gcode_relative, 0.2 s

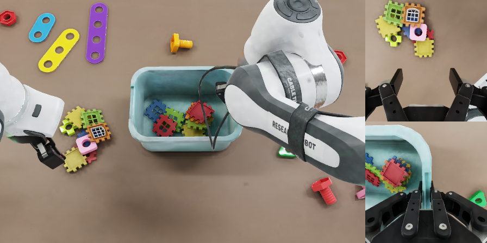R 507 -110 100, -1 12 -99, 6 -99 -12, 14. L 371 281 143, 1 -7 -100, -81 -59 4, 77. Camera 150 0 856, 38 2 -93, 6 -100 1

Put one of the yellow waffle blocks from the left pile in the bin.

T1 G91 G1 X0.0 Y0.0 Z0.0 A0.0 B0.0 C0.0 S0.0
T2 G91 G1 X0.4 Y-3.0 Z-27.4 A1.2 B0.1 C0.0 S77.2
